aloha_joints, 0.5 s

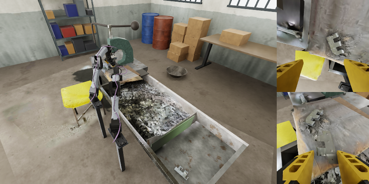R joints 62 149 136 -25 1 0, 329 352 223, 39 69 -61, 88 -48 1, 52. L joints 42 127 137 -87 0 30, 344 559 311, 17 15 -97, 22 -97 -11, 93. Camera -211 -860 1067, 44 65 -62, 83 -56 0
[0.732, 2.209, 2.387, -1.520, 0.000, 0.521, 1.00, 1.074, 2.597, 2.365, -0.431, 0.016, -0.007, 0.56]

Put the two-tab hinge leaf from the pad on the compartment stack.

[0.732, 2.209, 2.387, -1.520, 0.000, 0.521, 1.00, 1.010, 2.123, 1.839, -0.300, 0.059, -0.012, 0.50]
